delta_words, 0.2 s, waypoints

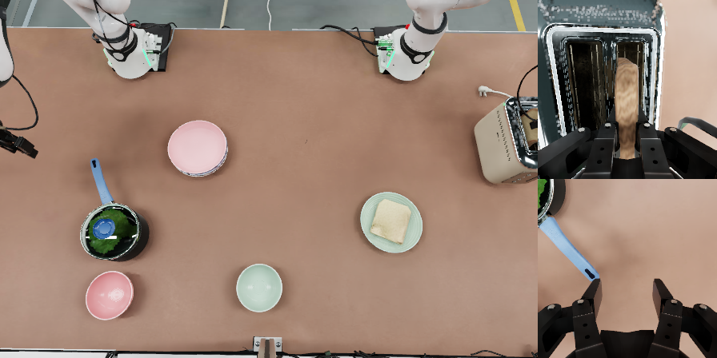R -654 785 353, 1 100 0, -97 0 26, 55. L 804 854 469, -36 93 0, -93 -36 2, 16. Camera 1055, 0 94 33, 100 0 0

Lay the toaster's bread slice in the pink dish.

R up 1 tipaway 0 close 1 L up 3 away 1 tipaway 0 close 1
